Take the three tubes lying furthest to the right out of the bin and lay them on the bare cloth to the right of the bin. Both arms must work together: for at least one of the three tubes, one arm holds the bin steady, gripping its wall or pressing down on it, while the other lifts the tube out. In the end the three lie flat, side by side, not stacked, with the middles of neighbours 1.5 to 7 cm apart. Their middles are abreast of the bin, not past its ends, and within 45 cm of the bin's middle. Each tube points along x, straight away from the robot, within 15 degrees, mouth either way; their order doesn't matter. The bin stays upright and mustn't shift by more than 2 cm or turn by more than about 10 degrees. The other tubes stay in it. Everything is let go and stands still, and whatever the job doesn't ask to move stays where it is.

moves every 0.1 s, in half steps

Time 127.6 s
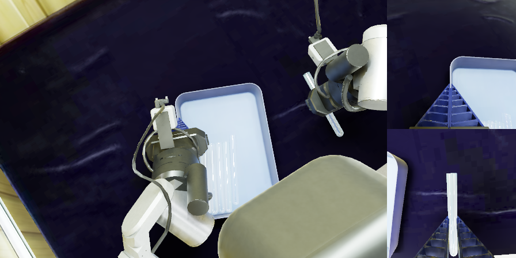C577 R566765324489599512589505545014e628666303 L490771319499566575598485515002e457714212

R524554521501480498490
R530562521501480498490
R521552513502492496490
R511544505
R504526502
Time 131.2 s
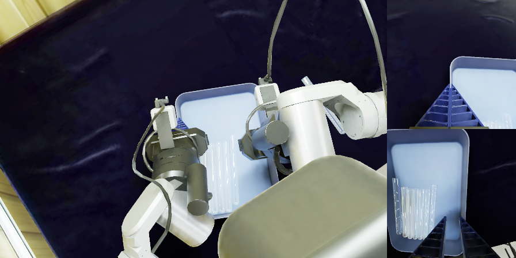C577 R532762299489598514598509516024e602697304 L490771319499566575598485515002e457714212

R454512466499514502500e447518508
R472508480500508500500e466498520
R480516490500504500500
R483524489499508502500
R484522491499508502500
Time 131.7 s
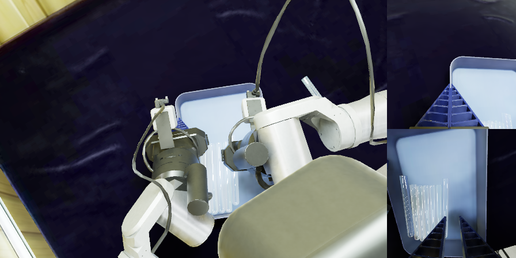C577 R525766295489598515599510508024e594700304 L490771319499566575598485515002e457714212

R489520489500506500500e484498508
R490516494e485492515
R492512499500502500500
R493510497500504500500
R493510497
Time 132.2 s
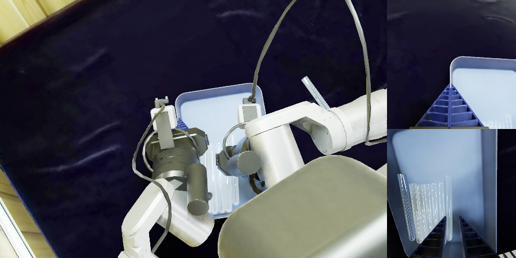C577 R523769293489598515599510504024e591700305 L490771319499566575598485515002e457714212

R495512496500504500500e490496509
R494512498e489492511
R496506498
hold
hold
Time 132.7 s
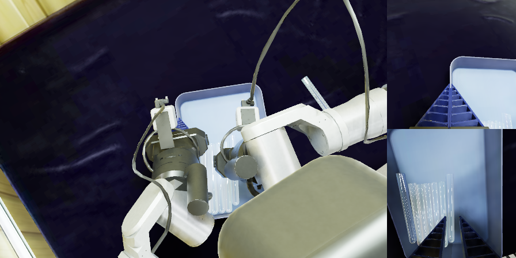C577 R521771292489598515599511503024e590700306 L490771319499566575598485515002e457714212

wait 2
R498514499
R497526497
R498526499
R502520501
R504516502
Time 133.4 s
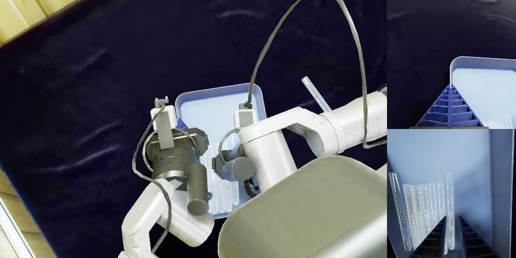C577 R521775292489598515599511502024e590701305 L490771319499566575598485515002e457714212

R506514500
R506514500
R508514501
R506510500
R506506502e501494507
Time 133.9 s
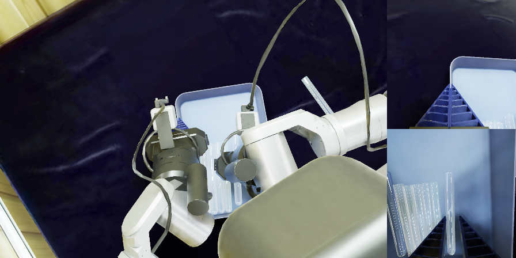C577 R522778292489598515599510502024e591701304 L490771319499566575598485515002e457714212

R504502502500502500483e499494508
R504502502500502500483
R500502500500500500490
R499502502502500501493
R499502502500500500493
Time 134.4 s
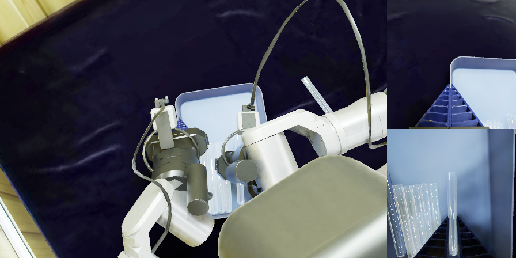C577 R522778292489598515599511502014e591700306 L490771319499566575598485515002e457714212

R500502500500500500493
R503478503
R504452506
R510428513
R519418517
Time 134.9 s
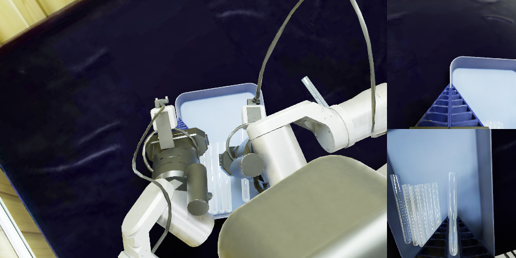C577 R525768293490598515599510502014e592697308 L490771319499566575598485515002e457714212

R511448511
R498480506
hold
hold
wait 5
R523496518501492498490
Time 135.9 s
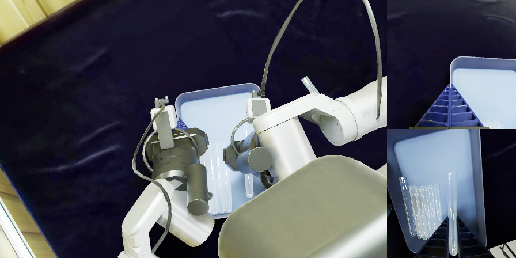C577 R527763295489598515599510503014e595693310 L490771319499566575598485515002e457714212

R548490535501484498490
R554488542501482498490
R553494539501480498490
R552498541501480498490
R555498540502482496490
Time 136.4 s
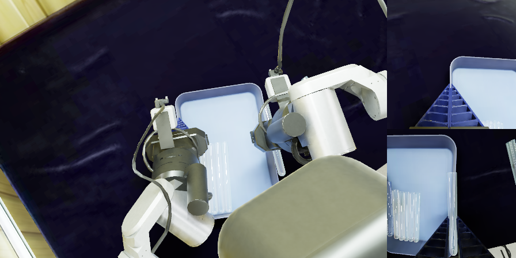C577 R539762304489598514598508520014e608681313 L490771319499566575598485515002e457714212

R554500542502482496490
R557504541499482497490
R556506543501484498490
R556510543502482496490
R557516541502480496490
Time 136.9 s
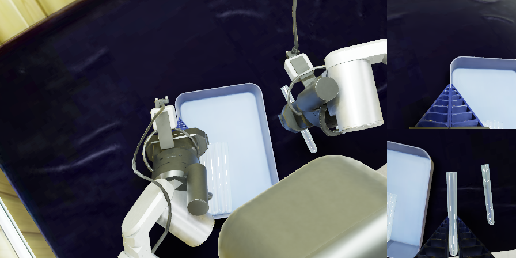C577 R554762316488598513592506539014e619667312 L490771319499566575598485515002e457714212

R555520540501484498490
R545542527500484496490
R533562520500480496490
R525562513499482497490
R518550508501492498490e500534489
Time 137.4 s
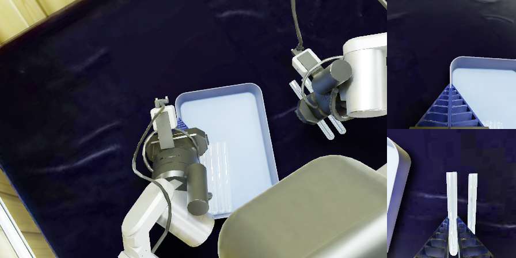C577 R562772323488599511585504553014e621665310 L490771319499566575598485515002e457714212

R508542501e498536488
R504528500
R504516502
R503510499500500500514
R503506499498500499511
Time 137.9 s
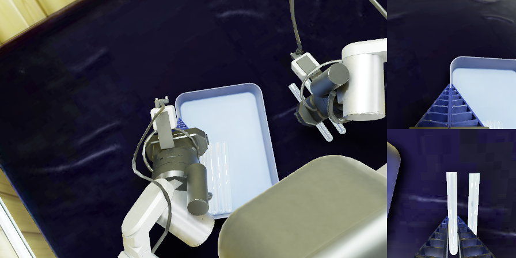C577 R563778323488599511584504553020e621670308 L490771319499566575598485515002e457714212

R503504499501500498508
hold
hold
hold
R501474498
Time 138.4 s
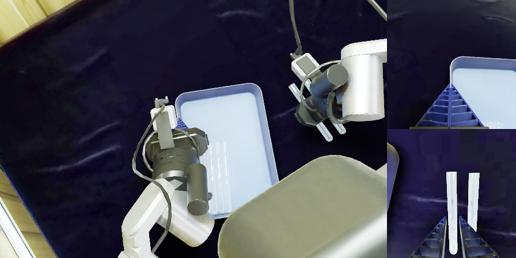C577 R563778323489599512585503553024e621671308 L490771319499566575598485515002e457714212

R500446500
R486422496
R476414490
R479446493
R489482500
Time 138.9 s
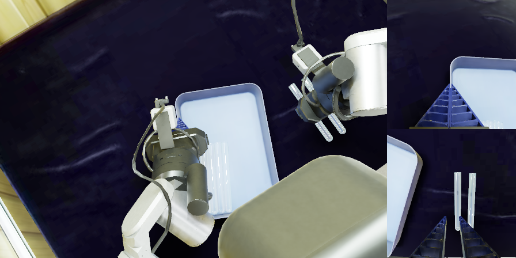C577 R560763321489599512584503554024e622662310 L490771319499566575598485515002e457714212

hold
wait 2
R475492483499508502500
R452488465498516504500
R439486460498516506500
R462490476498508504500
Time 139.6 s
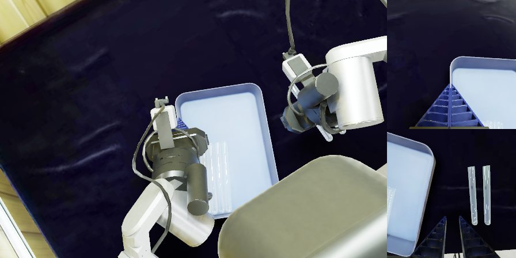C577 R552761314488599511589506544024e618668312 L490771319499566575598485515002e457714212

R462494478500508504500
R451498467500516504500
R439498455498516506500
R464498472498510504500
R463500474500510504500
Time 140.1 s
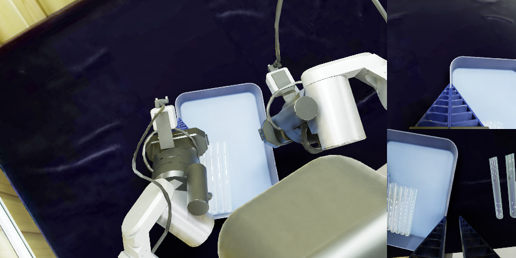C577 R541760307486598512594509533024e611678312 L490771319499566575598485515002e457714212

R454502464501516503500
R442502452498516504500e448568489
R464500472498510504500e467544491
R463506474498512504500
R453510467498516504500
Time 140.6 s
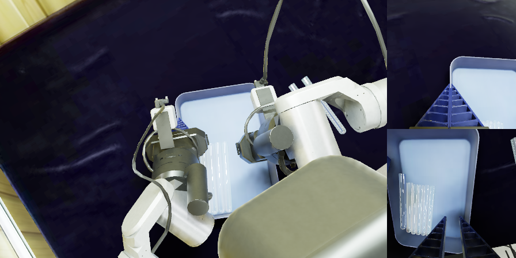C577 R529761297485598512597513520024e601690310 L490771319499566575598485515002e457714212

R448510459498516504500
R467508475499512502500
R476518484499508502500
R480526490501510503500e479510498
R485526485499508502500e481508499
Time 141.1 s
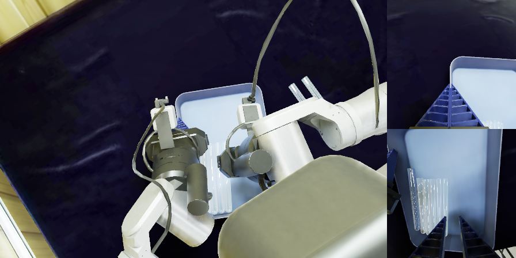C577 R521765291483598513598515509024e593697308 L490771319499566575598485515002e457714212

R486520492500506500500
R487516495500506500500
R491514496
R493512495500504500500
R493510495
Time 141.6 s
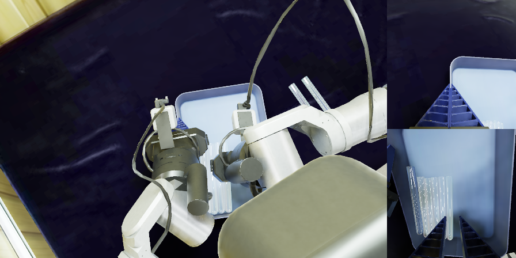C577 R518769290484598513599516505024e590699307 L490771319499566575598485515002e457714212

R493510495499504502500e492498503
R493512495e493498506
R496510500502502501500
R497504501
hold
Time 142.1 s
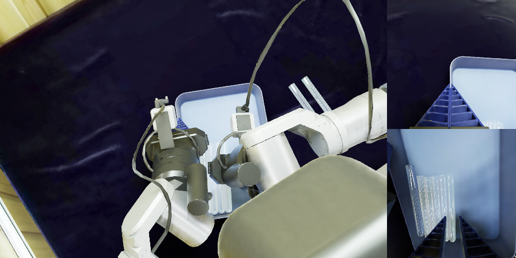C577 R517770289483598513599517503024e589699307 L490771319499566575598485515002e457714212

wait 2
R499516497
R498530495
R500528494
R501520498
R502516501
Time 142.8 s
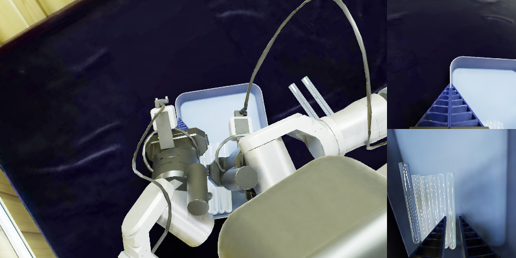C577 R517775288483598514598517503024e589701305 L490771319499566575598485515002e457714212

R506516500
R509516499
R513518499
R513518499
R513518499
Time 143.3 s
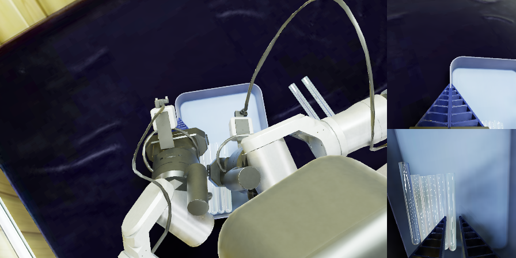C577 R516776288481597514598519503024e590701305 L490771319499566575598485515002e456714212

R513518499500500496483
R513518499500500496483
R518518499499500493490
R520514500499500493495
R518514499498500495495
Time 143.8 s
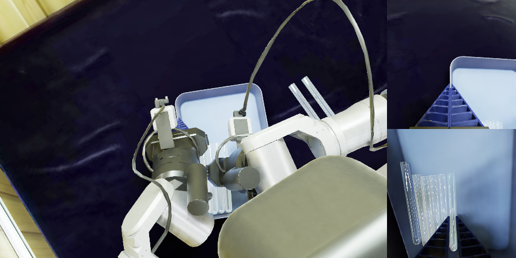C577 R516776288480597514598519504013e590701305 L490771319499566575598485515002e456714212

R518514499498502495495
R519490501499502493490
R520466504500502494490
R519434512
R519418517
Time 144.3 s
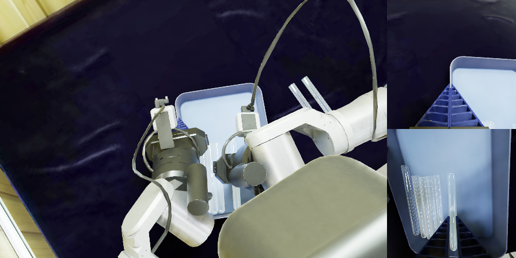C577 R521768289484598513599516503013e591698307 L490771319499566575598485515002e456714212

R512450514
R500484504
hold
hold
R500520500500500496490
R500540500499500491490
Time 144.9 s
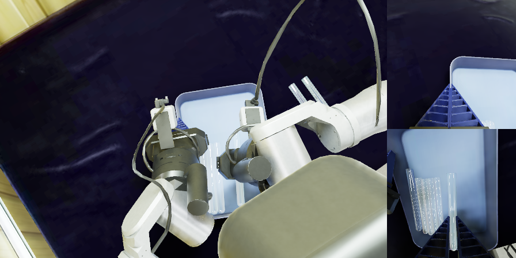C577 R521766290485598513599514503013e591696309 L490771319499566575598485515002e456714212

R499532502500500494490
R498526504500500496490
R497528503500500496490
R499528502500500494490
R499522502e484498506
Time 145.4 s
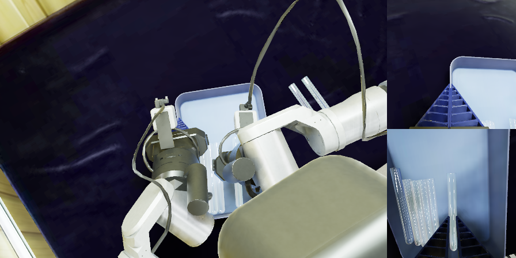C577 R521773290490599513599510503013e588699307 L490771319499566575598485515002e456714212

R499512502e487492510
R501510503
R500512500
R500508500501500498514
R500504500501500498511
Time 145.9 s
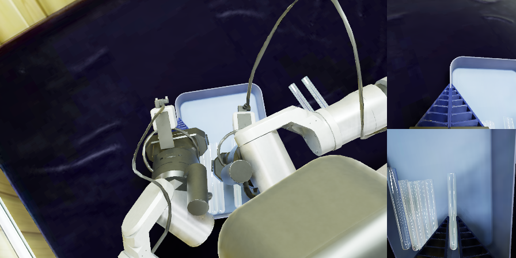C577 R521775290491599513600509503018e587698308 L490771319499566575598485515002e456714212

R500502500500500500508
R501500503
hold
hold
R498506499
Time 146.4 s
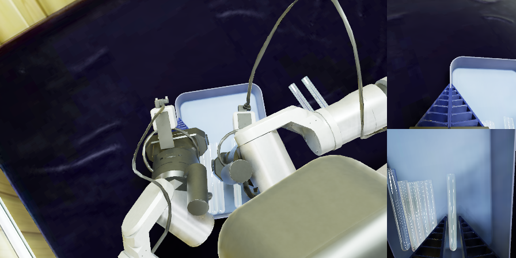C577 R521776291491599513600509503022e587698308 L490771319499566575598485515002e456714212

R498510499
R500514500
R501512498
R503506499
hold
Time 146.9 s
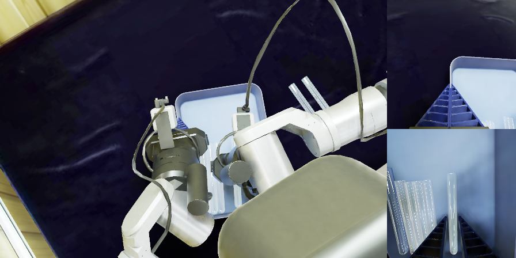C577 R521778290491599513600509503022e587699308 L490771319499566575598485515002e456714212

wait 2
R500504500
R500504500
R500502500500500500484
R500502500500500500484
R500500500500500500492
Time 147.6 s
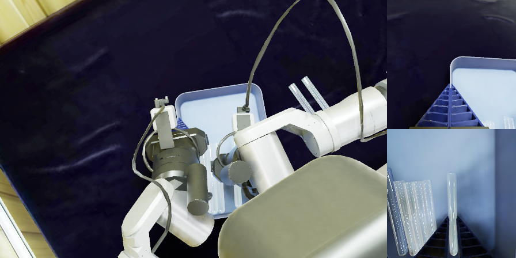C577 R521778290491599513600509503014e587699308 L490771319499566575598485515002e456714212

R500500500500500500494
R500500500500500500494
R500500500500500500493
R501476503
R502452505
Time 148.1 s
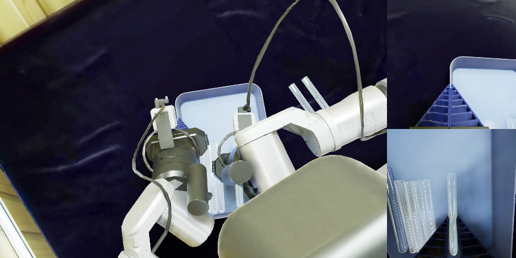C577 R522775291491599513600508503014e587698308 L490771319499566575598485515002e456714212

R509428515
R519418517
R511448511
R498482504
hold
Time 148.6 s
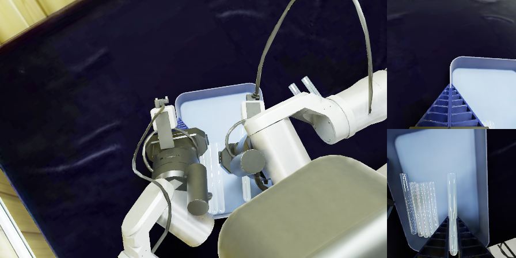C577 R524764293491599514600509503014e591692312 L490771319499566575598485515002e456714212

hold
R525492519501490498490 L500500500500500500521
R547488539501480498490 L500500500500500500521
R554486546501478498490 L500500500500500500515
R534490527501488498490
R534496527501488498490
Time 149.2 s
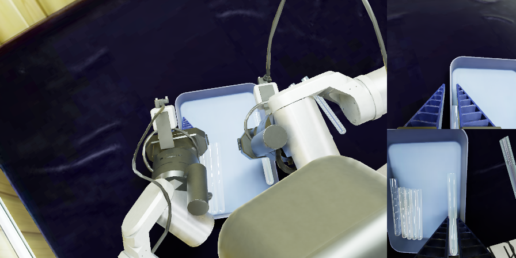C577 R533762301491599513598507516014e600684315 L490771319499566575598485515022e456714212

R546500536498480499490
R557500545501480498490
R537500531501488498490
R538504529501486498490 L497482501500500500514
R547510539501480498490 L494464504500500500514
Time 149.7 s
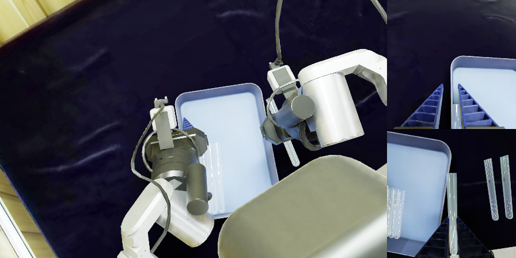C577 R545762310489599512593506536014e611673315 L490770319498567574598485516031e456714213

R559514546500480496490 L494450510503500499508
R538508529499488497490 L497466507
R526530520501488498490 L499468517500500500505
R522556514501480498490 L499460528
R530566517500478496490 L499448539
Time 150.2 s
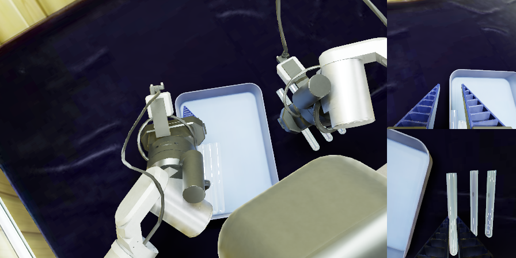C577 R554770317490599510586504551014e616669313 L489760323498567574597485516040e454712217

R518554510499488497490 L499468523
R508544506e501530487 L501488509
R503528499e503526488
R502516501 L504498502
R501506503502500501514 L504498502
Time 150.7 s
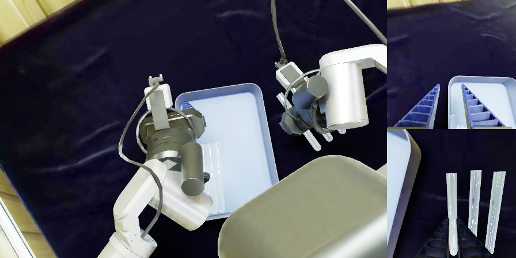C577 R556779318490599510584503554015e616674311 L489758325498567575597484516040e453711219

R501502503500500500512
R500500500500500500508
hold
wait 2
R499472502
R500446500
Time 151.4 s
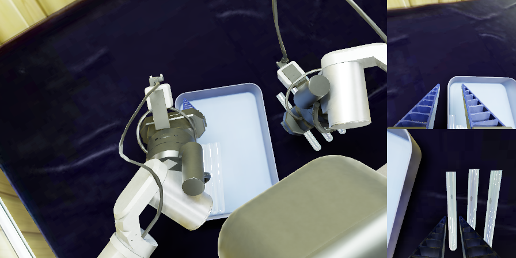C577 R556775318490599510584503554024e617672311 L489758325499566575598484516040e453711219

R497458503
R502466501
R510464502
R509462504
R506470500
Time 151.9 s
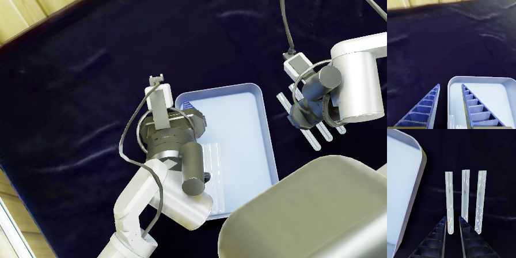C577 R558766318490599510584503554024e619665312 L489758325499566575598484516040e453711219

R506476500 Le490494502
R504482502 Le490494502
R502484501
R502486501
R504486502
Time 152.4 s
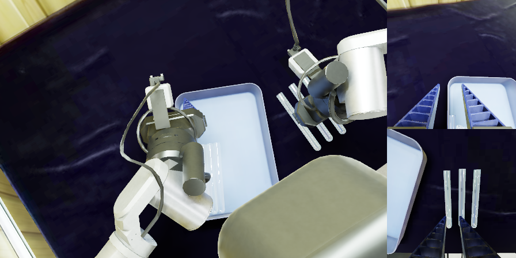C577 R559762319490599510584503554024e621661312 L489757325499566575598485516040e453710220

R502486501
R500486500
R500492500
R497496501
hold
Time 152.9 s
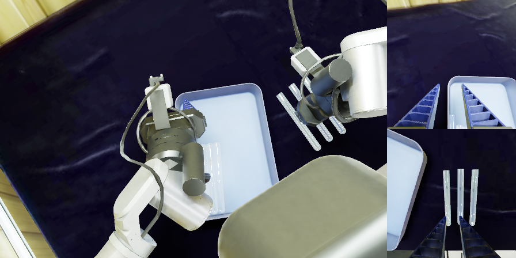C577 R559760319490599510584503554024e621659312 L489758325498566575598484516040e453710220

hold
hold
hold
hold
hold
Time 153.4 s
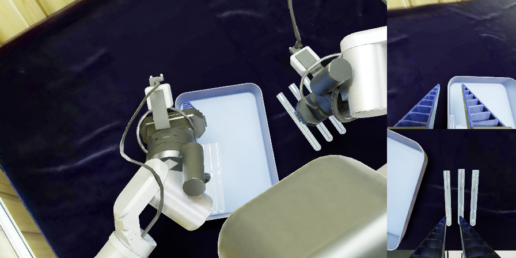C577 R559760319490599510584503554024e621659312 L489758325498566575598484516040e453710220

hold
hold
hold
hold
hold
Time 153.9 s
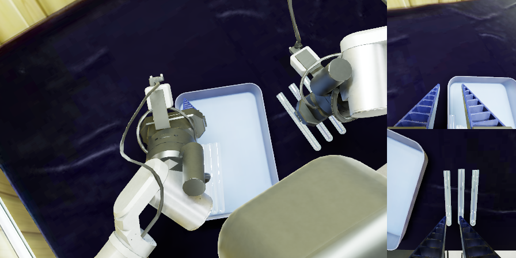C577 R559760319490599510584503554024e621659312 L489758325498566575598484516040e453710220

done
